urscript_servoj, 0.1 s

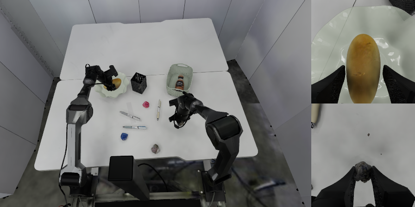R joints 22 105 -62 0 52 3, 299 -185 67, 1 1 -100, 31 -95 -1, 24. L joints -5 148 -137 -12 63 62, 580 229 49, 30 -20 -93, -86 -49 -17, 66. Camera -124 -49 963, 52 0 -86, -2 -100 -1
servoj([0.3762, 1.8286, -1.0805, 0.0014, 0.9066, 0.0571]) # right
rq_move(192) # right
servoj([-0.0794, 2.5819, -2.3876, -0.2172, 1.1015, 1.0818]) # left
rq_move(83) # left

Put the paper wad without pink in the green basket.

servoj([0.3789, 1.8179, -1.0991, 0.0018, 0.9332, 0.0611]) # right
rq_move(255) # right
rq_move(82) # left
